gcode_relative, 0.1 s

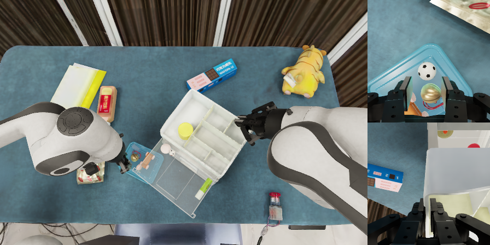R 431 -153 242, 34 54 -77, -85 53 0, 5. L 339 195 62, -3 -9 -100, 83 55 -8, 33. Camera 192 -17 845, 35 3 -94, 7 -100 -1

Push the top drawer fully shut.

T1 G91 G1 X0.0 Y0.0 Z0.0 A0.0 B0.0 C0.0 S0.0
T2 G91 G1 X-11.8 Y1.8 Z21.3 A0.0 B-0.1 C1.4 S32.8
